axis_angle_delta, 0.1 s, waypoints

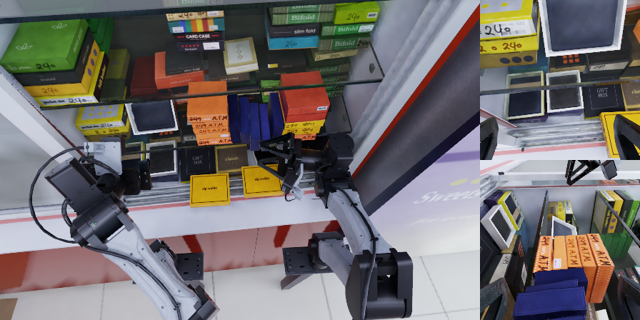R 219 -64 279, 18 98 1, -1 -1 100, 90. L 194 277 314, 85 1 -53, 0 -100 -2, 97. Camera -147 15 896, 50 -2 -87, -5 -100 -1

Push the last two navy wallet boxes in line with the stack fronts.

right position: 0.8 1.3 -0.2; rotation: -0.02 0.11 -0.99 14.0; gripper: 6.1
left position: 0.0 0.0 0.0; rotation: 0.17 -0.50 -0.85 0.3; gripper: 9.8
